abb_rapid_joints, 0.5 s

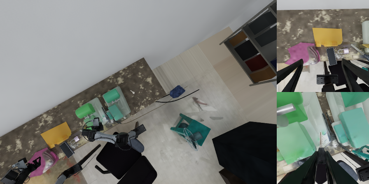R joints 52 108 98 -74 22 70, 280 -138 165, 36 -15 -92, -32 -95 3, 23. L joints 12 78 99 -85 6 11, 277 441 315, 46 -1 -89, -1 -100 1, 98. Camera 209 -545 1419, 12 -7 -99, -51 -86 0
T_ROB_R: MoveAbsJ [52.5,108.0,97.9,-73.7,22.1,70.0], vmax, fine, tool0;
T_ROB_R: g_MoveTo 23.1;
T_ROB_L: MoveAbsJ [12.0,77.8,99.2,-84.7,6.1,11.3], vmax, fine, tool0;
T_ROB_L: g_MoveTo 98.2;

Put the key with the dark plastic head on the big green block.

T_ROB_R: MoveAbsJ [56.2,119.7,115.0,-78.7,23.7,72.8], vmax, fine, tool0;
T_ROB_R: g_MoveTo 0.0;
